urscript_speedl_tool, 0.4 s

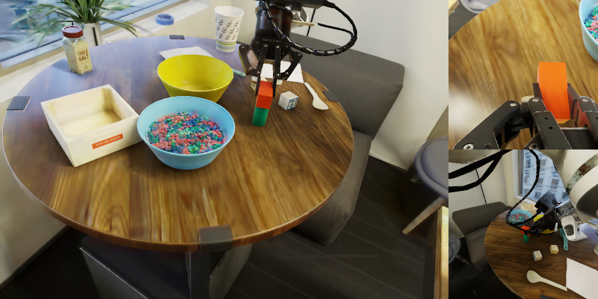R 118 317 553, -7 71 -70, -100 0 10, 29. Camera 397, 7 66 75, 99 -10 0

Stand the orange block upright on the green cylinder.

speedl(in_tool([0.039, 0.001, -0.038, 0.00, -0.39, -0.01]), a=5)
rq_move(255)
